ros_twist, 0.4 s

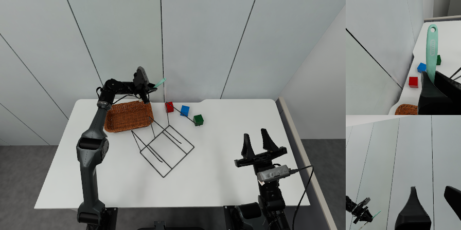R 175 -263 523, 78 24 57, 23 -97 9, 51. L 547 78 324, 43 -76 -48, -90 -36 -23, 13. Camera -105 10 1067, 55 -2 -83, -2 -100 2

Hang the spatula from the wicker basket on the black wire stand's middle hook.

right_twist: {linear: {x: 0.034, y: 0.119, z: -0.123}, angular: {x: 0.24, y: 0.47, z: 0.82}}
right_gripper: {position: 0.050}
left_twist: {linear: {x: -0.181, y: -0.100, z: 0.186}, angular: {x: -0.53, y: 0.20, z: -0.13}}
left_gripper: {position: 0.009}
